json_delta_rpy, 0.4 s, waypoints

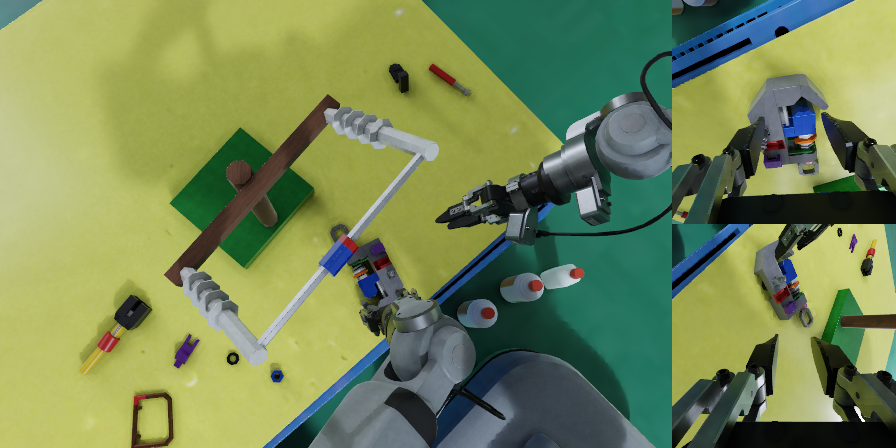R 460 -154 143, 33 63 -70, 57 46 68, 32. L 438 3 55, 29 -11 -95, 34 94 -1, 51. Camera 463 91 957, 14 -13 -98, -67 -74 0

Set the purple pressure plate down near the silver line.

{"right": {"position": {"x": -0.2, "y": 0.0, "z": 0.0}, "rotation": {"roll": -0.1, "pitch": 0.0, "yaw": -0.1}, "grip": 0.31}, "left": {"position": {"x": 40.2, "y": 146.2, "z": 5.7}, "rotation": {"roll": 1.4, "pitch": -10.8, "yaw": -17.4}}}
